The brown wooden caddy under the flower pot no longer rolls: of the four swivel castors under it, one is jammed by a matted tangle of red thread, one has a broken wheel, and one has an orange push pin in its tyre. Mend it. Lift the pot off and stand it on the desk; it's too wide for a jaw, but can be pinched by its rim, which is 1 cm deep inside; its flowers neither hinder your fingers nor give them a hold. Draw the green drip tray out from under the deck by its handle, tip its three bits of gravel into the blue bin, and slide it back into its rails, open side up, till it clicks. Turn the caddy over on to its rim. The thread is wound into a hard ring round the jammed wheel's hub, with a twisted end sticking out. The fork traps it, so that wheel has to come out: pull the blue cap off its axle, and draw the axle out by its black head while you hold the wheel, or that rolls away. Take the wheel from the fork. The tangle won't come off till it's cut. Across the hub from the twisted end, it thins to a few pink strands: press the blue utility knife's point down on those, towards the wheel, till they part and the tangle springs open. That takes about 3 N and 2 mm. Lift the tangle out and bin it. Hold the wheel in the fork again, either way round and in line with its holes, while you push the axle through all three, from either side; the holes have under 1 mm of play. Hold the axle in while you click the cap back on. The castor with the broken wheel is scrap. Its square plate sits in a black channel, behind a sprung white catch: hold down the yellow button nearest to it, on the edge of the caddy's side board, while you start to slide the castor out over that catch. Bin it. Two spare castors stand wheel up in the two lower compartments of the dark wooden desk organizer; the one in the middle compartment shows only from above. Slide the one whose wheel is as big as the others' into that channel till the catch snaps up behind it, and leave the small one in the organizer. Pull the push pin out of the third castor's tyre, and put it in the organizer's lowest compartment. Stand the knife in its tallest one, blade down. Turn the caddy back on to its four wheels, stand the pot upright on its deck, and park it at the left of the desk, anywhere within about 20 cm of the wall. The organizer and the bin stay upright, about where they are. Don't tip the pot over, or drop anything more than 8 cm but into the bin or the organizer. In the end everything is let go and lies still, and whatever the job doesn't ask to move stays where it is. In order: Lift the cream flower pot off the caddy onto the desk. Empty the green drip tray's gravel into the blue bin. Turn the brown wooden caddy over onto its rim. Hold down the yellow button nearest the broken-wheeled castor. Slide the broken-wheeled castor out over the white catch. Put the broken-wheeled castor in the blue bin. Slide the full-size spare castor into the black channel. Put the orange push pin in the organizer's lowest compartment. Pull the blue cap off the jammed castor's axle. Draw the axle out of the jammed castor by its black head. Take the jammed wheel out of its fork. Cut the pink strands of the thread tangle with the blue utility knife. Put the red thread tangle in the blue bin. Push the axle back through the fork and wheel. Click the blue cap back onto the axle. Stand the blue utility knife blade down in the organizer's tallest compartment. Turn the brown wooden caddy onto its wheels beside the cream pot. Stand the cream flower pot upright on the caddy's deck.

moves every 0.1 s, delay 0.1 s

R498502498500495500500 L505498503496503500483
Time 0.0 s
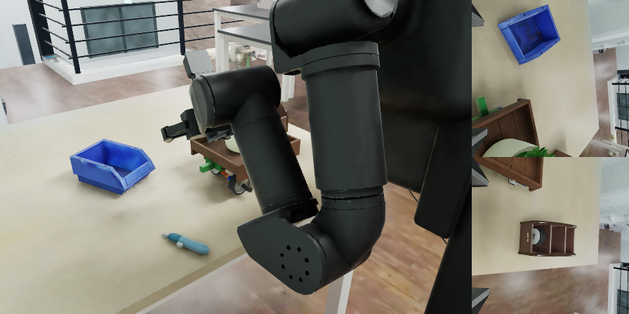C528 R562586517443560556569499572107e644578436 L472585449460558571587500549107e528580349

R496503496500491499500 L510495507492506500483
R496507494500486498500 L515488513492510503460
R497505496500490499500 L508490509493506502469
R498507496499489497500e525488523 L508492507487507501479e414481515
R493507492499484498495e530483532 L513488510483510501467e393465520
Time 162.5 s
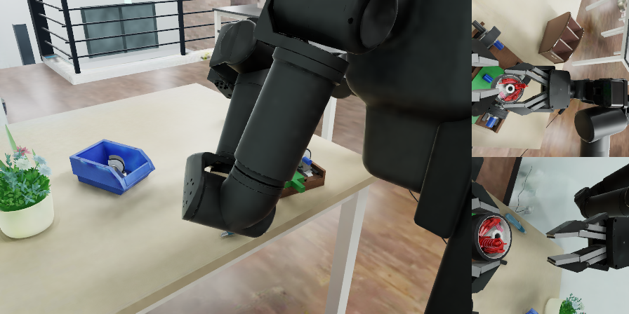C528 R525591476451536421415500553056e630572484 L516575469534565568589500455029e499579371

L515499510
L511499507
L509500506501500500500
L508500505
L507500504
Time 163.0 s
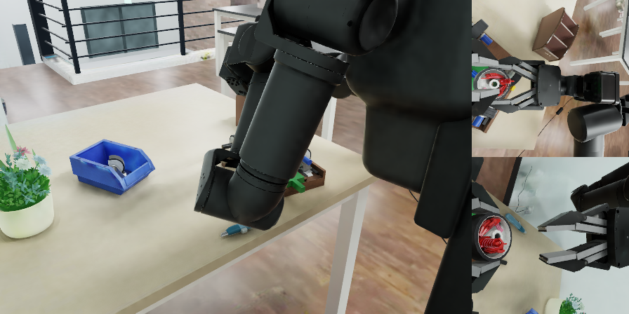C528 R525591476451536421415500553056e630572484 L521575474535564569589501455029e502580377

L506500504
L507499505
L506499504
L504500502
hold
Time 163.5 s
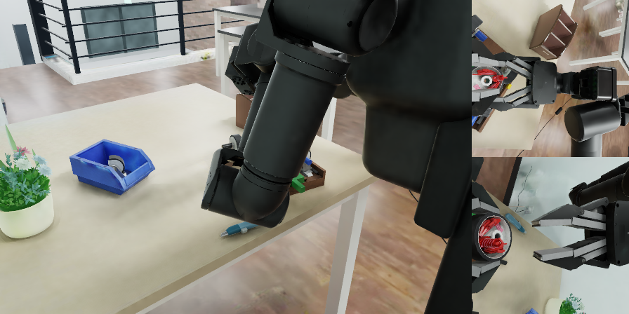C528 R525591476451536421415500553056e630572484 L523575475535564569589501455029e505581380

hold
hold
L504505506
L506510511500500499500
L507512511
L503507506
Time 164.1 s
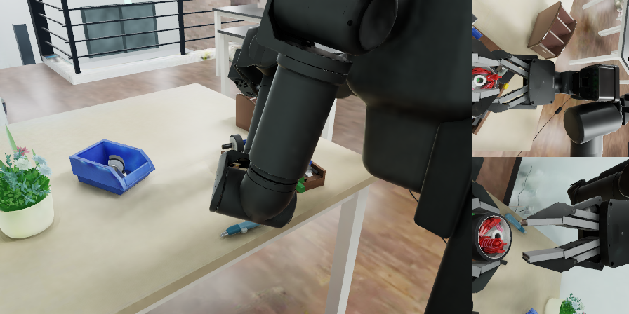C528 R525591476451536421415500553056e630572484 L525577478535564569589500454029e509582380

L503505505e514503502
L502505506e516503503
L504507506
L502505505
L502504504
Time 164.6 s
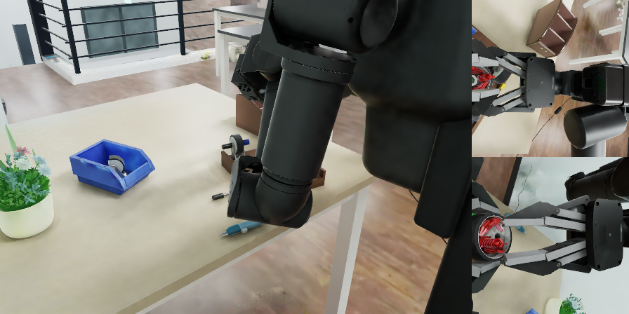C528 R525591476451536421415500553056e630572484 L526580481535564569589500454029e515584381

L502504504
L502505504
L502503503
L501501502
hold
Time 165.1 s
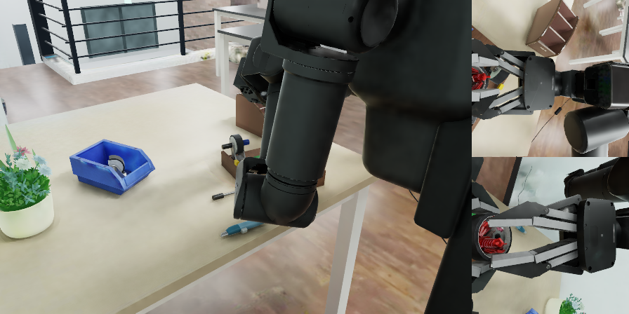C528 R525591476451536421415500553056e630572484 L527582483535564569589500455029e517584381

L500500500500500500471
L500499500500500500471
L500499500500500500482
L500499501500500500492
L500499501500500500492
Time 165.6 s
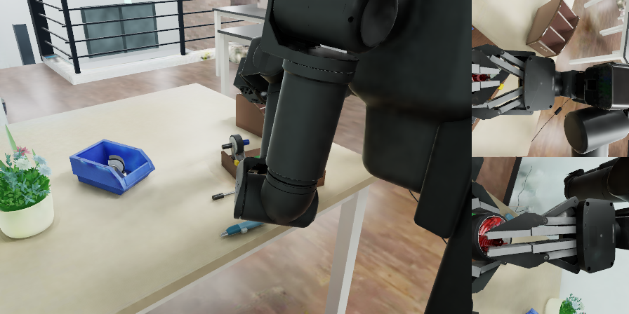C528 R525591476451536421415500553056e630572484 L527582483535564569589499455009e517584381

L500500500500500500492
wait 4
L500499501
L500498502
L500496502
L500495501
L500493501
L500492501
L500494501
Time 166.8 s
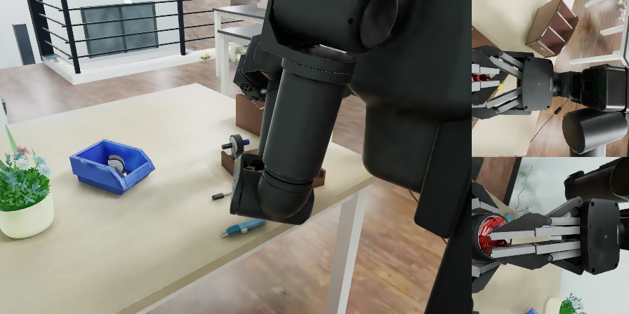C528 R525591476451536421415500553056e630572484 L527581483535564568589499455009e515583383

L500493501
L500491501
L499493501
L499494501e502500504
L500493500e502500505
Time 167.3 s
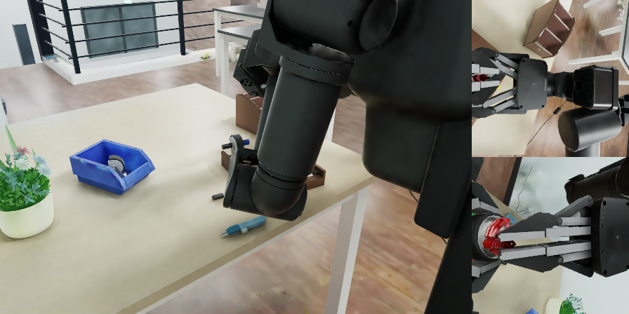C528 R525591476451536421415500553056e630572484 L527578483535564569589499455009e513583385

L501495501
L500498501
hold
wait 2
L489496496
L478494493
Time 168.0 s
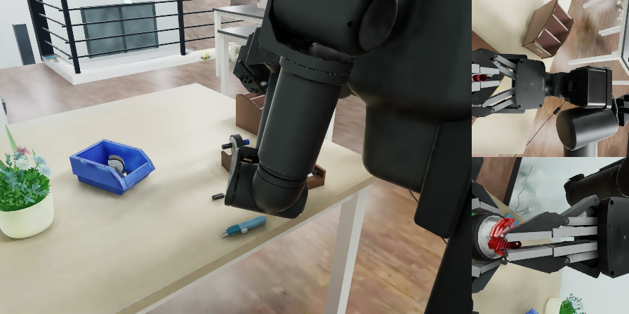C528 R525591476451536421415500553056e630572484 L527576483536564568589499454009e513583386

L465495492500496501492
L462498493499493501492
L461499493498492500492
L475499495499495500492
L474501496499493500492
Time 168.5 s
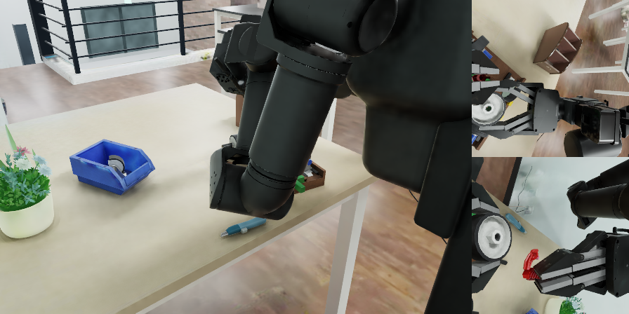C528 R525591476451536421415500553056e630572484 L510575479529565570593499462009e506581383

L469503495498492500492
L462504493497490501492
Re502497505 L472502495498493501492
R499501498502500499490e504496505 L472501496499493500492
R500502496505500498490 L466502495499491500492
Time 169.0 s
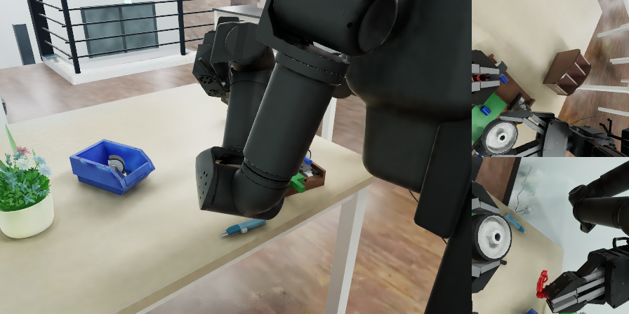C528 R524591476451536421415500553056e630571484 L498576477521567571596498473009e503580382

R499501494506501498490 L461504493498490501492
R500500495505501498490 L472503495498493500492e490496497
R500501493506500497490 L472503495498493500492
R500502491509501496490 L466502495498491501492
R499501490510501496490 L461504493498490501492
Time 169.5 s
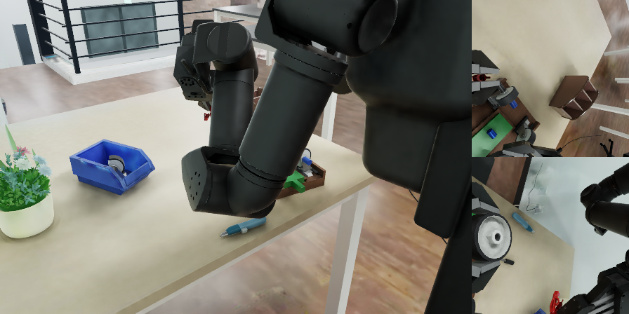C528 R524592473451546426416499555056e632570486 L482578475511570571599498487009e499579381

R500500492507500497490 L472502495499493500492
R499500492507500497490 L472504495499493500492
R499502492509501496490 L467506495498492500492
R499501489510501496490 L462507494498492500492
R500500492507500498490 L473504496499494501492
